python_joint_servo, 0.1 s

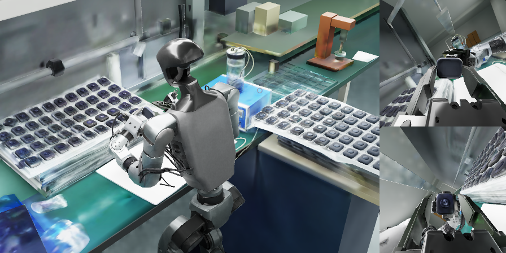R joints -19 -12 -12 -2 75 57 49, 264 -41 194, 43 81 39, 47 17 -87, 51. L joints -24 10 -4 9 -17 -36 -72, 249 -8 191, 14 -94 31, -82 -29 -50, 49. Camera -911 885 1084, 61 -58 -54, -69 -72 0
right.servo_j([-0.332, -0.215, -0.210, -0.026, 1.303, 1.002, 0.864])
right.gripper.move(0.051)
left.servo_j([-0.413, 0.181, -0.067, 0.164, -0.292, -0.627, -1.257])
left.gripper.move(0.049)

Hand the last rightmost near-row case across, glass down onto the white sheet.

right.servo_j([-0.339, -0.230, -0.264, -0.098, 1.338, 1.019, 0.706])
left.servo_j([-0.357, 0.296, -0.049, 0.018, -0.286, -0.472, -1.237])
left.gripper.move(0.035)
